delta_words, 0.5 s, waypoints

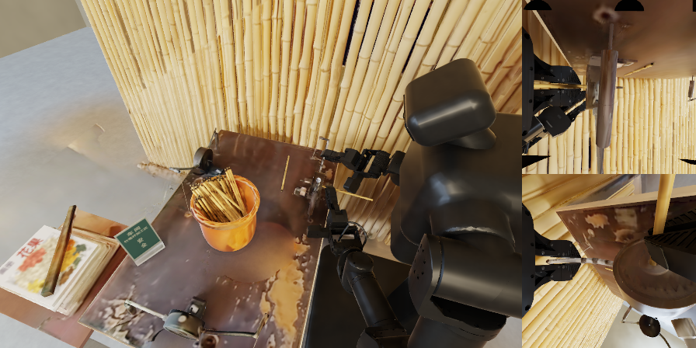R 278 742 829, -51 48 71, -70 -71 -3, 10. L 273 776 663, 0 0 100, 0 -100 0, 8. Camera 840, 0 72 69, 100 0 0

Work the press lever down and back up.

R right 1 down 43 away 2 tipnear 15 tipleft 6 close 6 L right 0 tipaway 0 close 8
